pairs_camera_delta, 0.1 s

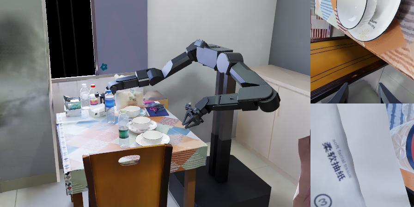R -371 29 2116, -39 87 31, -47 -47 74, 89. L 166 119 1597, -73 69 -4, 50 57 65, 33. Camera 796, 0 -94 -34

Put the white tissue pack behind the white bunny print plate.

R: position x=+16 y=-30 z=-28 rotation rx=-0.6 ry=-0.9 rz=+1.0 grip=-41 | L: position x=+0 y=-2 z=+2 rotation rx=+0.2 ry=+0.1 rz=-0.1 grip=+1
